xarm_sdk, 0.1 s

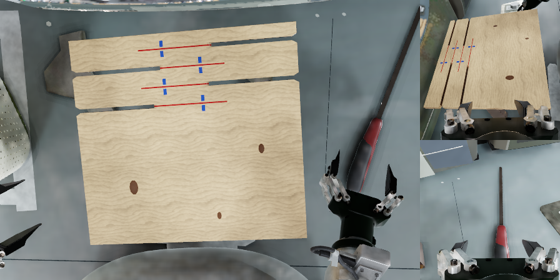R 370 -308 88, 63 -20 -75, -31 -95 -1, 85. L 364 172 337, 26 -57 -78, -96 -15 -22, 65. Camera 529 -159 954, -13 13 -98, -4 -99 -12
right.set_servo_cartesian([370.1, -307.8, 87.9, -179.5, -41.1, -18.6])
right.set_gripper_position(745)
left.set_servo_cartesian([364.4, 172.0, 337.4, -164.3, -36.0, -90.7])
left.set_gripper_position(576)

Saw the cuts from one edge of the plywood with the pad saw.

right.set_servo_cartesian([369.1, -306.1, 79.4, -179.9, -40.7, -18.8])
right.set_gripper_position(742)
left.set_servo_cartesian([365.0, 171.3, 334.2, -164.5, -35.6, -91.0])
left.set_gripper_position(573)
